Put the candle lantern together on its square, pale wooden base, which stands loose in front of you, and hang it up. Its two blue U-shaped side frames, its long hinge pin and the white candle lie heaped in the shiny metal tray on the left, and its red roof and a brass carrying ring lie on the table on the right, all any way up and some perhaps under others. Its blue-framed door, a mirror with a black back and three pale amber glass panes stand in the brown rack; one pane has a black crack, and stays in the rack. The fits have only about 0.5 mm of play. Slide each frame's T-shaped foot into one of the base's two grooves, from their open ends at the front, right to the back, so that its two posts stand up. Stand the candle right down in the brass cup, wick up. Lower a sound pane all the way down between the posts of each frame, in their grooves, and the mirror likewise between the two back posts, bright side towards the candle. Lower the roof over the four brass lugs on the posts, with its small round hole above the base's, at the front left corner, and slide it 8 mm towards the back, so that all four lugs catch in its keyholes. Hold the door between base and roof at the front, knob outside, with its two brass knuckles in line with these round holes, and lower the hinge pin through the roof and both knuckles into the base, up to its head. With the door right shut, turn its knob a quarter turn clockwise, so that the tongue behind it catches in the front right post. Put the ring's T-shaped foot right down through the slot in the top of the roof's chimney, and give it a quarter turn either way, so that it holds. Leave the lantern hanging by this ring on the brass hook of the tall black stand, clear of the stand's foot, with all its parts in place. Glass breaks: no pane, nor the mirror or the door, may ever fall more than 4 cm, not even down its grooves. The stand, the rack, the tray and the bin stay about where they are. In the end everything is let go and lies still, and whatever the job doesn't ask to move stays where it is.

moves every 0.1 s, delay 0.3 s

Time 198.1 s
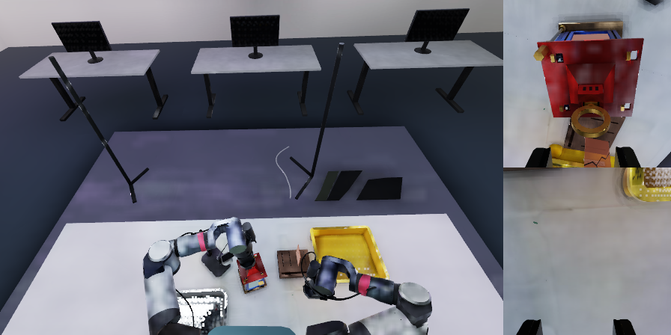C546 R564793330500600500600500499045e616707298 L491773362516599501474503596039e420709339

L503501501500499504500
L503501502500499504500
L503501502500499504500
L502501502500499504500
L502500501500500504500
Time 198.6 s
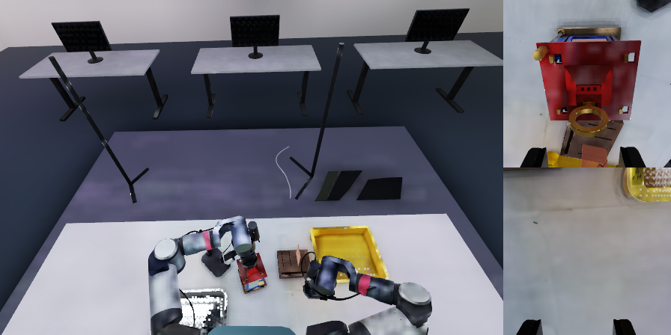C546 R564793330500600500600500499045e616707298 L492773362510599500472503596045e425708340

L502500501500500504500
L503501502500499504500
L503501502500499503500
L502500501
hold
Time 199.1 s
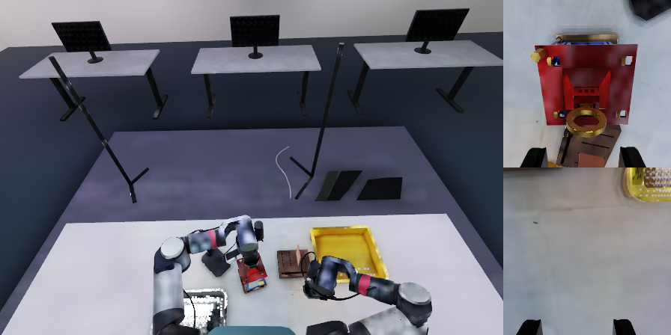C546 R564793330500600500600500499045e616707298 L493774363503600500470501596045e430708341

hold
hold
L500504500
L500509500
L500511499
L500511499
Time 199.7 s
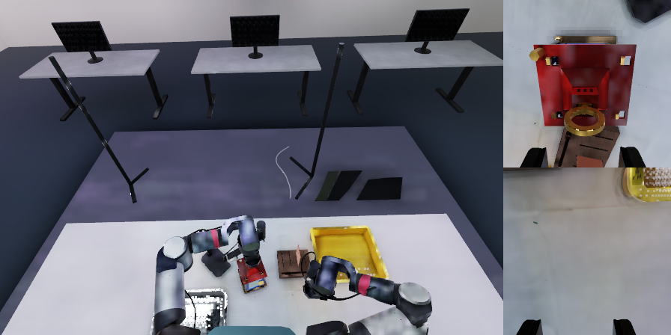C546 R564793330500600500600500499045e616707298 L493774363501600500470500595045e432708342

L500509499
L500508499
L500508499
L500507499
L500507499
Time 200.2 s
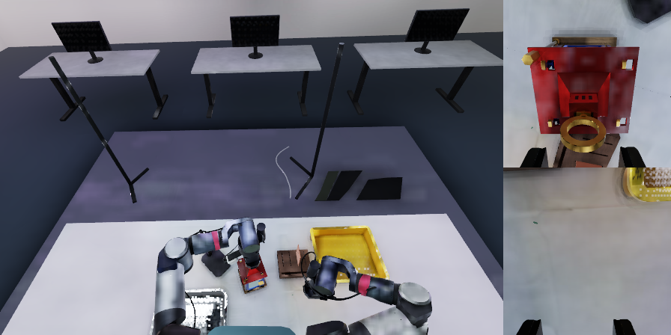C546 R564793330500600500600500499045e616707298 L493778364501600500470500595045e432710341

L500506500
L500506499
L500505499
L500505499
L500504499
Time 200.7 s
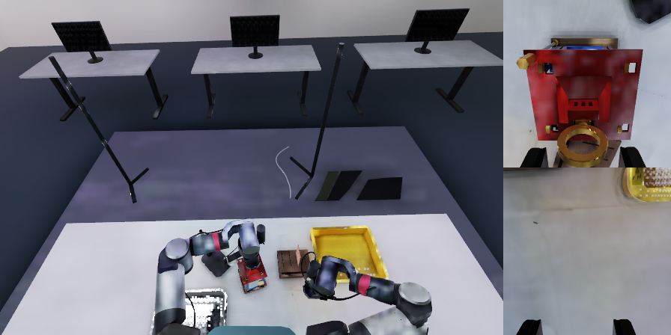C546 R564793330500600500600500499045e616707298 L493781364501600500470500595045e432712341

L501504499
L501504499
L500504499
L500503500
L500503500
